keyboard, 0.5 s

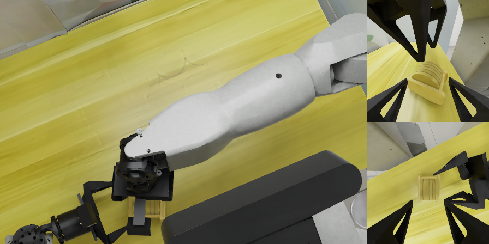R -78 1103 52, 0 97 -23, -100 1 3, 70. L -121 1160 31, 91 18 37, 38 -1 -92, 90. Camera 1249, 0 98 17, 100 0 0

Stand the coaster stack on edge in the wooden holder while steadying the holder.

R> a1 r6 w2 L> d2 s2
